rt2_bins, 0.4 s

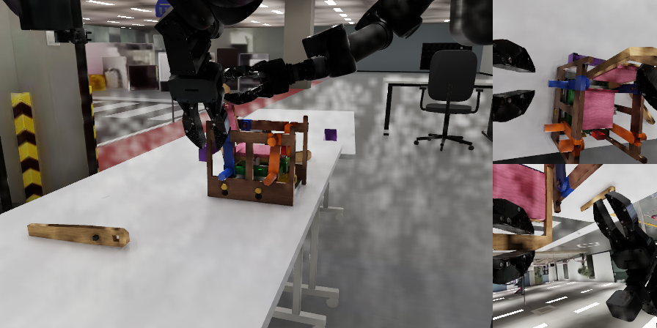R 488 -44 236, 72 68 -16, 23 -1 97, 23. L 457 124 152, 2 -49 -87, -100 -5 0, 26. Camera 174 842 318, 27 -92 -27, -96 -28 0

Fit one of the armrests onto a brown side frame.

0 127 127 126 128 128 128 167 128 128 128 128 128 128 183
